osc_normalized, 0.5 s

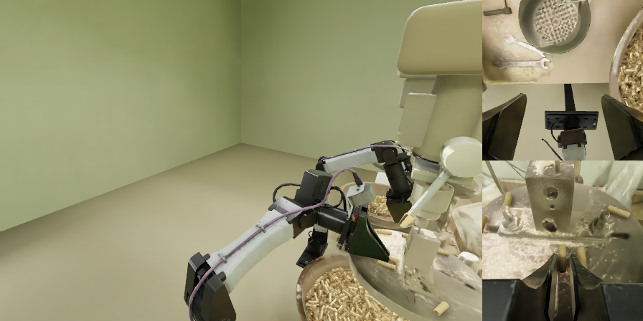R 239 -52 435, 99 7 -9, 7 -100 2, 13. L 271 362 320, 48 -1 -88, 1 -100 2, 87. Camera 215 -546 799, -55 75 -36, 80 59 0

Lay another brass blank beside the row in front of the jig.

[-0.030, 0.035, 0.169, 0.095, -0.027, 0.205, 0.47, 0.000, 0.000, 0.000, 0.000, 0.000, 0.000, -1.00]
